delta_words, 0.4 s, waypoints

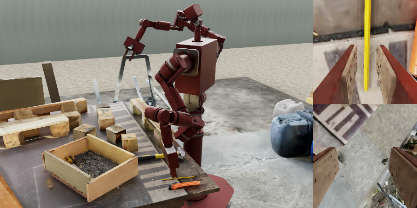R -211 507 2376, -48 85 -22, -81 -34 48, 46. L 76 797 1275, 16 99 2, 18 -1 -98, 17. Base. Camera 830, 0 34 94, 100 0 0

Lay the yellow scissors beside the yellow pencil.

R right 0 close 1 L left 4 up 128 near 1 cw 1 open 51
